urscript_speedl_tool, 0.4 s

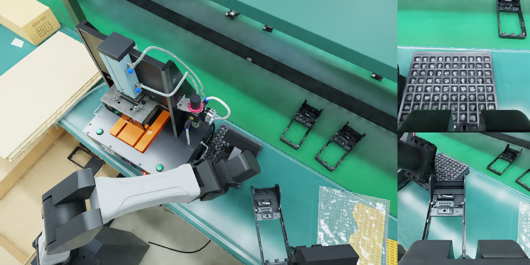R 215 625 -9, -8 62 78, 100 3 8, 3. L 94 701 216, 36 72 59, 85 1 -53, 4. Camera 745, 0 90 44, 100 0 0

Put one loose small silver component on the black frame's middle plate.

speedl(in_tool([0.000, 0.000, 0.000, 0.00, 0.00, 0.00]), a=5) # right
rq_move(255) # right
speedl(in_tool([0.064, 0.002, -0.071, -0.05, 0.03, 0.05]), a=5) # left
rq_move(255) # left
